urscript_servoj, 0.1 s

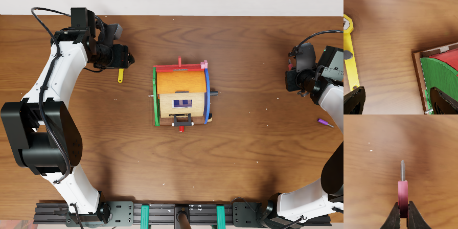R joints -17 104 64 -10 -7 -28, 449 -371 99, 66 -7 -75, 14 -97 22, 7. L joints 1 116 93 -46 26 3, 472 193 126, 35 -41 -84, -18 -91 37, 60. Camera 63 34 786, 32 0 -95, 1 -100 0
servoj([-0.2934, 1.8097, 1.1133, -0.1738, -0.1286, -0.4904]) # right
rq_move(235) # right
servoj([0.0107, 2.0171, 1.6310, -0.8089, 0.4546, 0.0507]) # left
rq_move(86) # left

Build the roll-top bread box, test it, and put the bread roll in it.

servoj([-0.2479, 1.8021, 1.0596, -0.1161, -0.2227, -0.6756]) # right
rq_move(255) # right
rq_move(87) # left
